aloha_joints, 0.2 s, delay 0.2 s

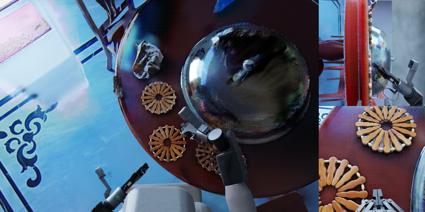R joints -1 17 -11 -102 -18 48 48, 435 -107 31, 45 45 -77, 70 -71 0, 0. L joints 35 8 2 -84 -65 31 -52, 252 74 8, 70 -72 0, 0 0 100, 47. Camera 78 7 1272, 35 -1 -94, -4 -100 -1
[0.619, 0.145, 0.030, -1.465, -1.133, 0.548, -0.909, 0.66, -0.011, 0.295, -0.192, -1.787, -0.318, 0.830, 0.833, 0.00]

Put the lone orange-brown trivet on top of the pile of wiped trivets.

[0.603, 0.137, 0.037, -1.463, -1.132, 0.547, -0.889, 0.58, -0.032, 0.270, -0.201, -1.748, -0.323, 0.781, 0.797, 0.00]
